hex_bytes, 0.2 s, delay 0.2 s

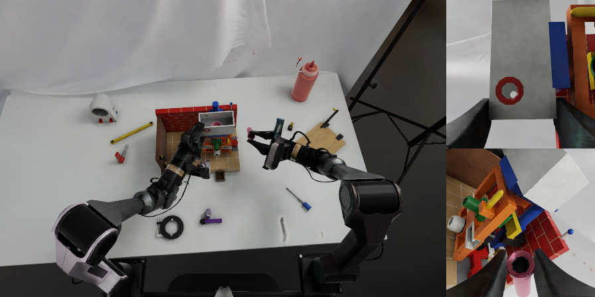R 89 769 400, -85 21 48, 22 -69 69, 23. L -72 717 392, 45 0 89, -1 100 1, 52. Camera 940, -1 91 42, 100 1 0

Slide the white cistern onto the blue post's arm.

800800800800800800FFF7E77FF81E800800800E22
